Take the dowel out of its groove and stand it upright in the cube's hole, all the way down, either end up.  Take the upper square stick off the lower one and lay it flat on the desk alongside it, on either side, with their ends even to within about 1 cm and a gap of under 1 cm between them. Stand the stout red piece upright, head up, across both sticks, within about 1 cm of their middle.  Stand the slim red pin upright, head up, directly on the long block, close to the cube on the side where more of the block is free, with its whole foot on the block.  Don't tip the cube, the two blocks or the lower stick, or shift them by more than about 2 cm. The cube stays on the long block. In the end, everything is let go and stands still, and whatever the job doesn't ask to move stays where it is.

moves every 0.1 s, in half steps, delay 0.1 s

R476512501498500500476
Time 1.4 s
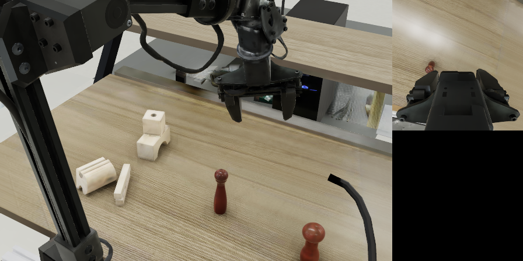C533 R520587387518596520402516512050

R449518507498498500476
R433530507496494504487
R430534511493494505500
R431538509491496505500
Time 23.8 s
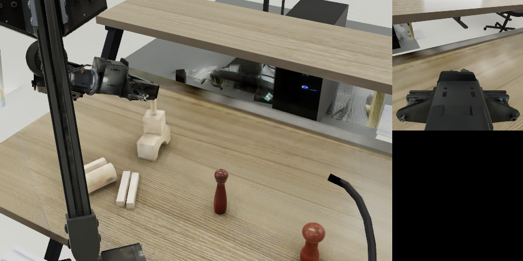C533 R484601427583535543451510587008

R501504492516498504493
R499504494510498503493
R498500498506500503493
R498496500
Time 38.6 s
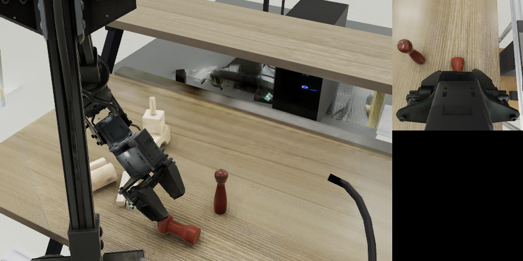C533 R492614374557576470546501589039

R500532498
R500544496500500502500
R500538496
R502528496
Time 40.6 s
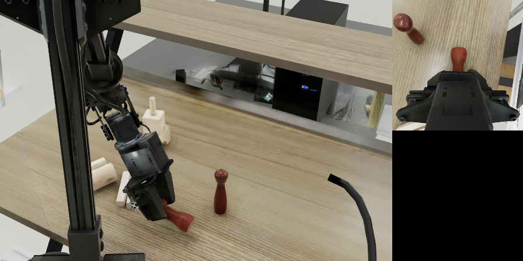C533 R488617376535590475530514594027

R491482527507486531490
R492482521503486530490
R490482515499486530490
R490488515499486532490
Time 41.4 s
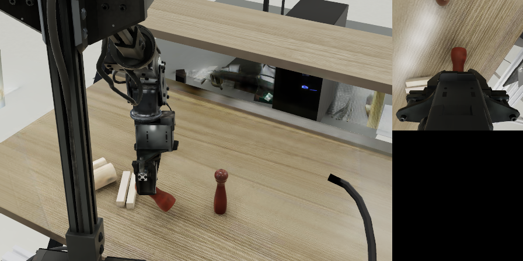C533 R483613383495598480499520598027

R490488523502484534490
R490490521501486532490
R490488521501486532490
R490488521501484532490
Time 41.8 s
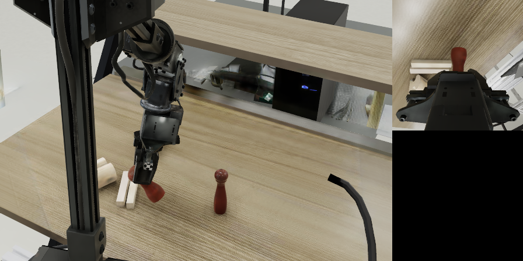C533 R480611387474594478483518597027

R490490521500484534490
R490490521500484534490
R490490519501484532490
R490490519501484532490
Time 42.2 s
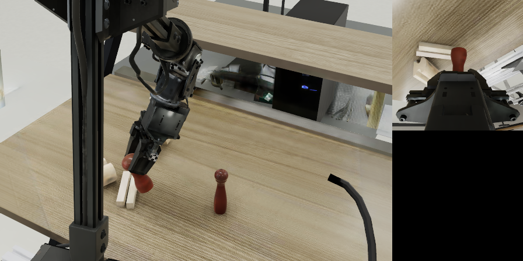C533 R477609390456586474468512594027

R490490521500484534490
R495492513500490520490
R497498512502492516490
R493500513502488522490
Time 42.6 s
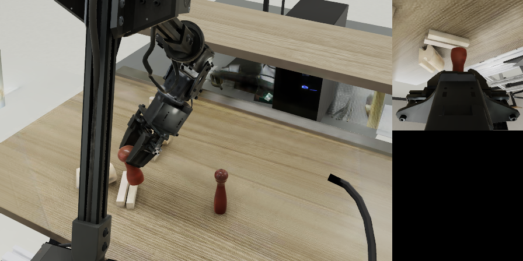C533 R475608393444577470459505591027

R493502513500490522490
R495506512498490516490
R495508510501490514490
R497508508499492512490
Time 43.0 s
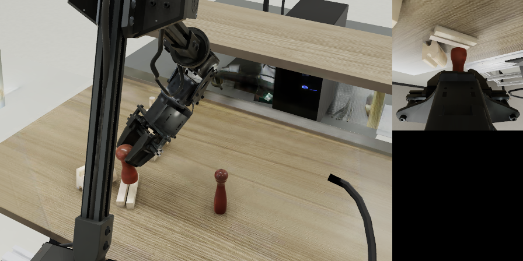C533 R474609395437570466452500588027

R498504504499496506490
hold
R498496504
R500496504
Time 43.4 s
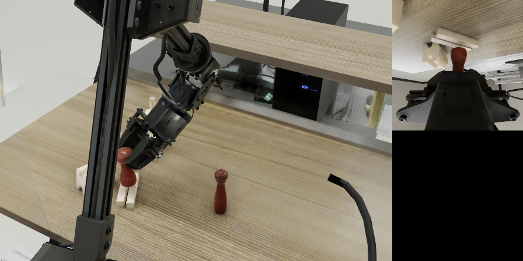C533 R474610395436568464451500587027

R500496502
R500496502
R500498504
hold
hold
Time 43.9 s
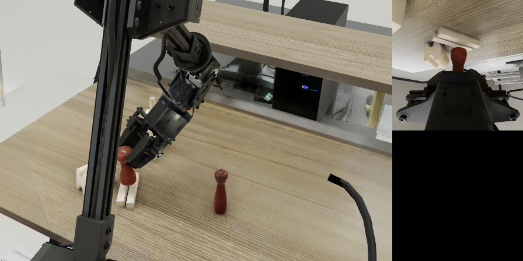C533 R474610395436568465451500587027

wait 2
R496510504502498500490
R489520507504496498490
R489520505
R496516502
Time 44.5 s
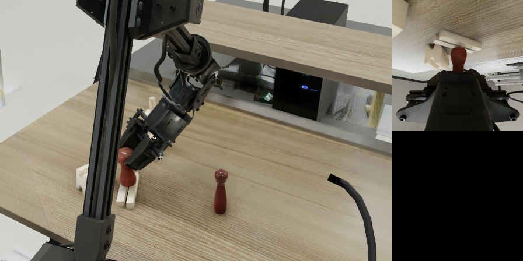C533 R474612396436568465451499587027

R496508502
R496506502
R496504502500498498514
R496504502500498498513
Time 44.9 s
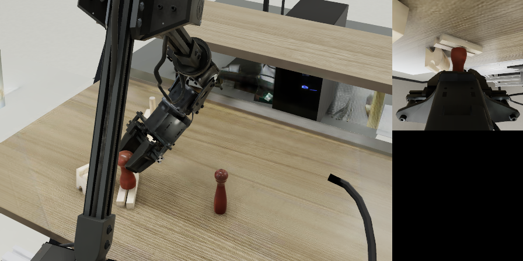C533 R474613396436568465450499587028

R498504502500500498511
R498504502
hold
hold
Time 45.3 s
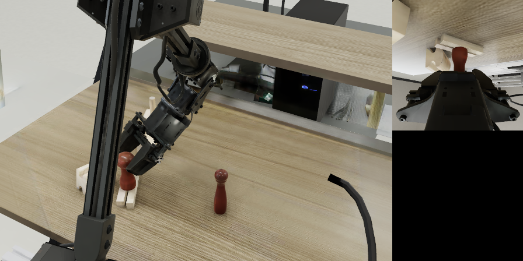C533 R474613396437569465450498587039

R503474494498498496500
R505446488495498493500
R505440492
R502446498
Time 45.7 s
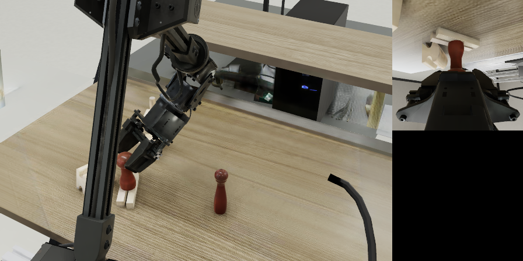C533 R474608395437568462450502586039

R521464490507496495495
R538474482511492491495
R556480484518492482500
R570486485523492472500
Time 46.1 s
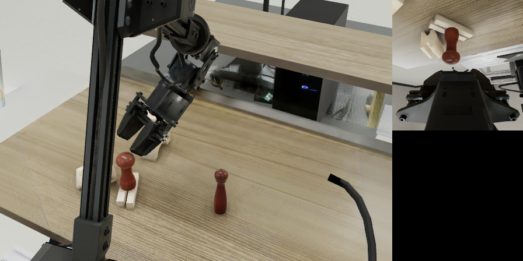C533 R479603393445575463444500583034

R575492480523490472500
R575496476521488474500
R573498474519490474500
R565498475517492476500
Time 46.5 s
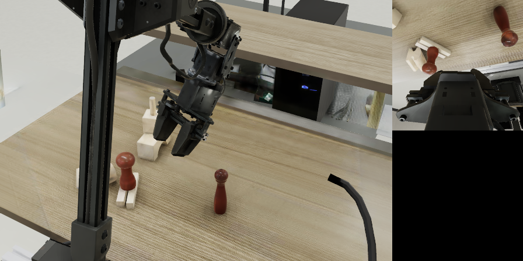C533 R493603390464588471436499577034

R546496481512494483500
R538498484509494487500
R536502484509494487500
R532502485509496489500
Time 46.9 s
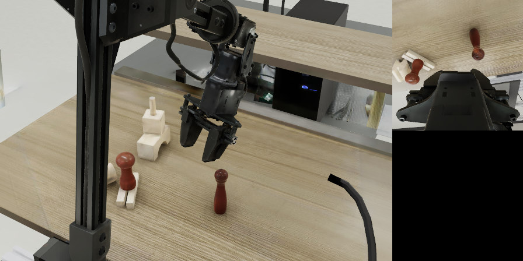C533 R501603387475594476432500573034

R526502487507498491500
R521500488505498492500
R513498489
R511502491502500496500
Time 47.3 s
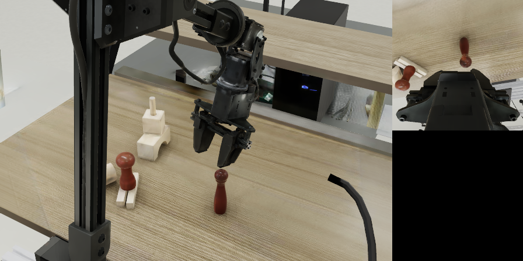C533 R505604386479596479430500572034

R513506491502498496500
R515508492502498496500
R515508492502498496500
R511506491
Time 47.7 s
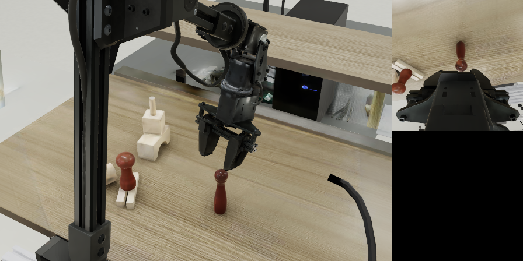C533 R507605386482597482429500570034

R505502492
R503500492
R503500494
R503500494
R503500494
R502500496
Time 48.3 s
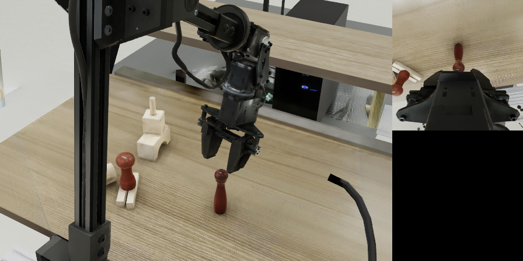C533 R508605385482597481429500570034

hold
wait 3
R498522496498500502500
R499542494496500502500
R498540496
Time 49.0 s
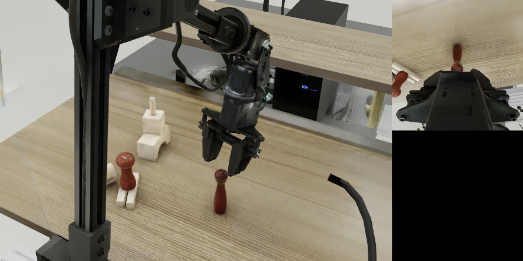C533 R508607385483597483429500570034

R498530498
R498522500
R500514500
R500508500498500502476
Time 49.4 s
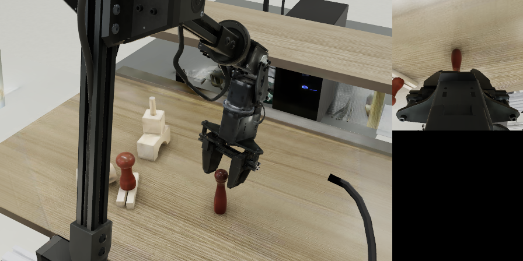C533 R508611385483597482429501571034

R500504500500500502476
R500504500500500502486
R500504500498500502492
R500504500498502500492
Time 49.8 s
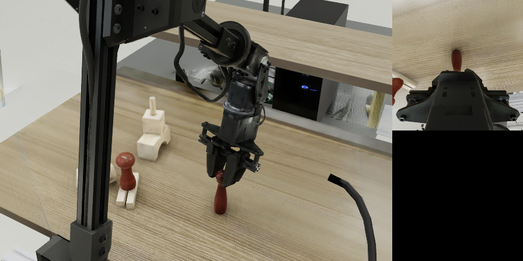C533 R508611384483597482429501570018

R500504500500502500493
R489480509502504502490
R478458516504506504490
R467464531502498504490
R459482546500492504490
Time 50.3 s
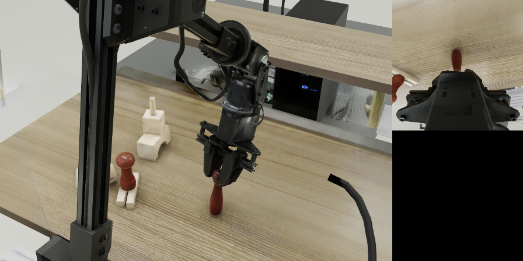C533 R506609385479596479430500572018

R448482555500486502490
R446478559500484500490
R444476558502484500490
R444478558502486500490
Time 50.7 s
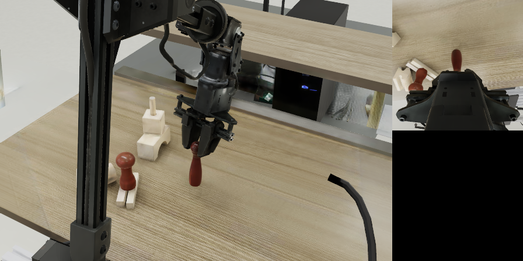C533 R497605396482596479424500565018

R444478558500486500490
R444478558500486500490
R460484538502490500490
R464488532502490502490
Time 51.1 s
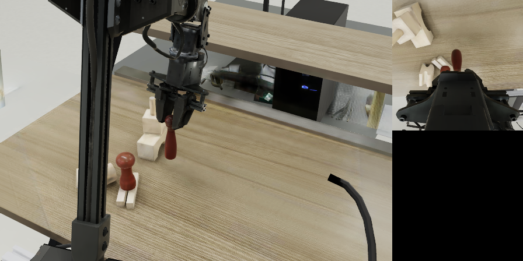C533 R488601406484596478419500558018

R466488533500492502490
R464490534500492500490
R467492529500492500490
R473492523500494500490
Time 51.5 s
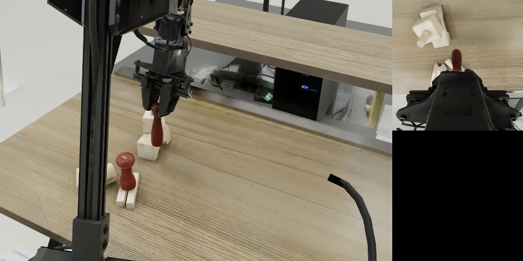C533 R484600411485596476416500554018

R478492518
R482496514502496500490
R486498515
R488500515502496498490
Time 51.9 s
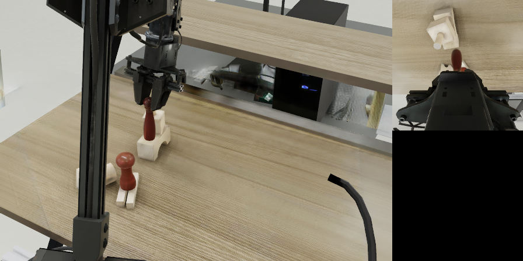C533 R482600414485596477415500553018

R486502515502494498490
R486500515502494498490
R489498511
R491496505
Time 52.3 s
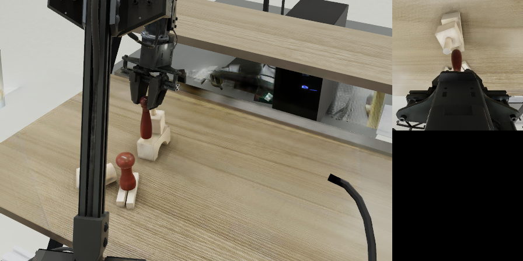C533 R480601417486596477414500551018

R494494503
R494494503
R494494503
R494494501
R496494502
R496496502
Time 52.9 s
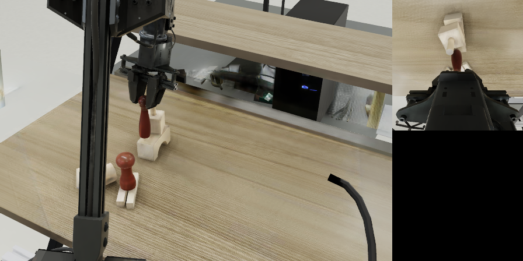C533 R479601417486596477414499551018

hold
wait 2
R513502505500506502490
R525506511500510502490
R521516508500508500490
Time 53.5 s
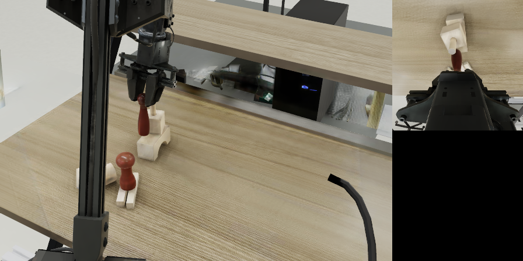C533 R480600418486597478414499551018

R514526503
R508520501
R504516500
R504512500
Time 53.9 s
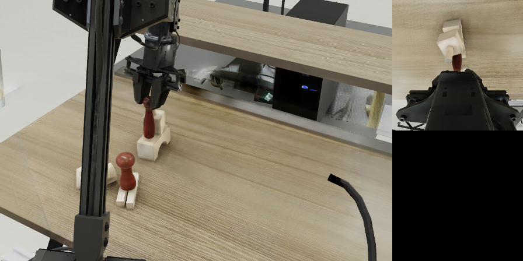C533 R481603419486597478415499552018

R504512498
R504510498500502500514
R504508498500502500513
R504506496500502500509
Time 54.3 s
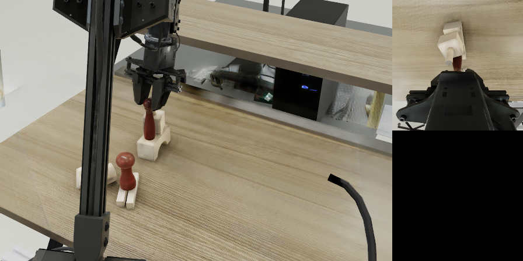C533 R481603419486597479415499553029

R504506496
R504504498
R504502500
R494468501502498500500
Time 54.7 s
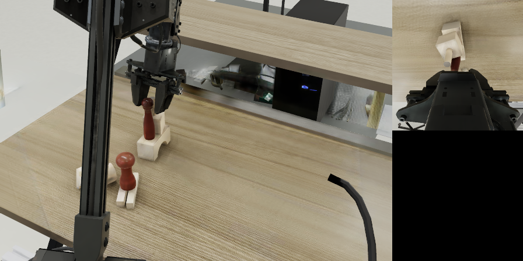C533 R482604419486597479415499553029

R484432500504494502500
R488422501504492502515
R495424510506494501515
R497430510504496498509
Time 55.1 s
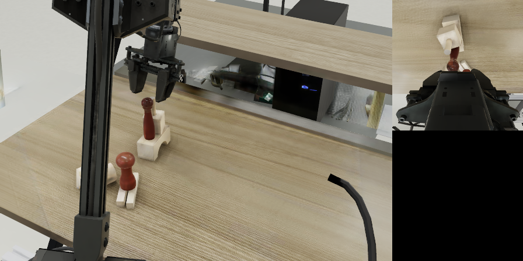C533 R482595418485596476414499552043

R501436508
R500460504
R496482504
R496492500
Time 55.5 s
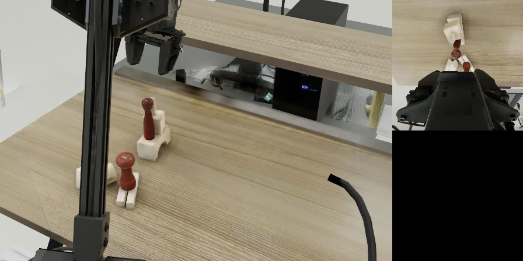C533 R482588420485596478414499551044

R496494500
R496494500
R496494500
R496494500
R498496500
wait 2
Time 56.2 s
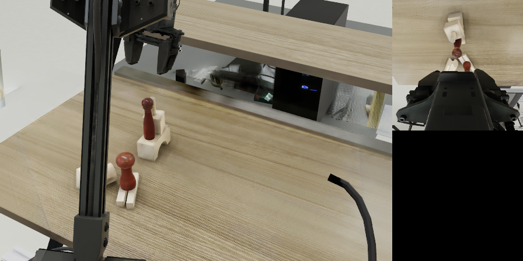C533 R481587420485596477414499551044

hold
hold
hold
hold
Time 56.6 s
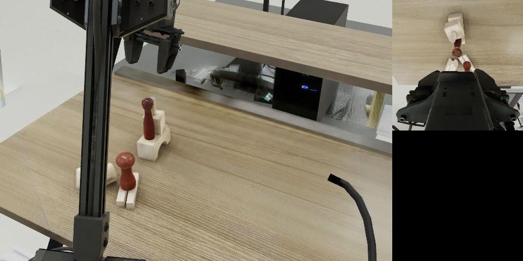C533 R481587420485596478414499551044

hold
hold
hold
hold
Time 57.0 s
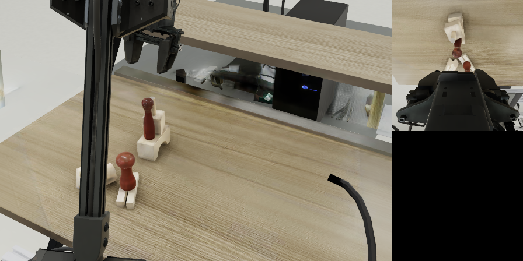C533 R481587420485596478414499551044

hold
hold
hold
hold
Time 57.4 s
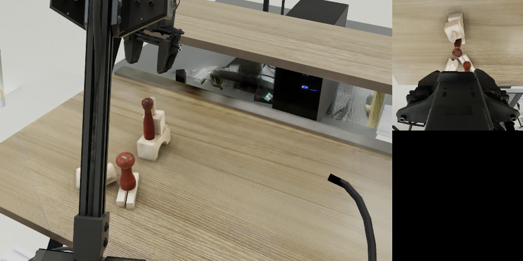C533 R481587420485596478414499551044

done
